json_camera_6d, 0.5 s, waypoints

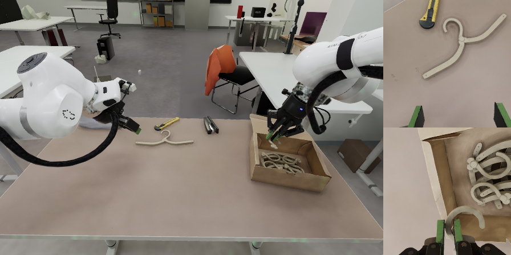R 283 33 673, -36 73 59, 88 47 -5, 9. L -218 3 682, 31 40 86, 85 28 -44, 80. Camera 577, 3 -80 -60
{"right": {"position": [0.283, 0.033, 0.673], "rotation": [0.317, -0.497, 0.808, 0.879, 0.473, -0.054], "gripper": 0.009}, "left": {"position": [-0.218, 0.003, 0.682], "rotation": [0.422, -0.871, 0.252, 0.852, 0.285, -0.440], "gripper": 0.080}}

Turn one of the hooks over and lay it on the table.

{"right": {"position": [0.152, 0.016, 0.626], "rotation": [0.139, -0.434, 0.890, 0.438, 0.833, 0.338], "gripper": 0.000}, "left": {"position": [-0.122, 0.017, 0.615], "rotation": [0.172, -0.932, 0.321, 0.531, -0.187, -0.827], "gripper": 0.031}}
